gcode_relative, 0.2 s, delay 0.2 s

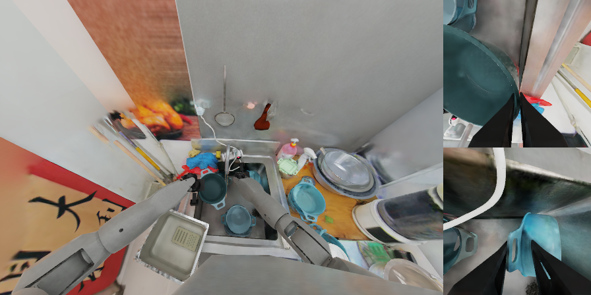R 601 -121 174, 51 -29 -81, -9 -95 28, 39. L 444 203 334, 25 -2 -97, -4 100 -3, 10. Base. Camera 161 57 1092, 62 0 -79, 1 -100 0

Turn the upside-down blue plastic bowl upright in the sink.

T1 G91 G1 X0.7 Y-4.0 Z7.7 A0.0 B-0.1 C-0.1 S24.8
T2 G91 G1 X0.0 Y0.0 Z0.0 A0.0 B0.0 C0.0 S0.0
